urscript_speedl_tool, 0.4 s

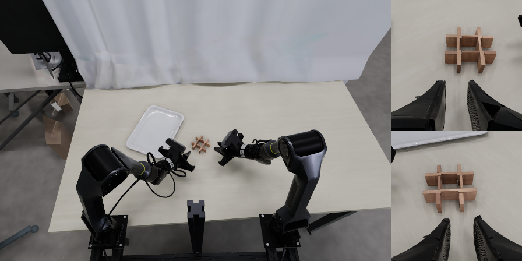R 91 876 491, -66 59 46, 57 0 82, 22. L -52 874 463, 45 58 68, 83 1 -55, 23. Camera 928, -1 84 55, 100 1 0

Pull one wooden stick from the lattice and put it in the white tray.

speedl(in_tool([-0.002, -0.004, 0.003, 0.02, 0.01, 0.00]), a=5) # right
rq_move(199) # right
speedl(in_tool([-0.004, 0.003, 0.004, 0.00, 0.00, 0.01]), a=5) # left
rq_move(198) # left
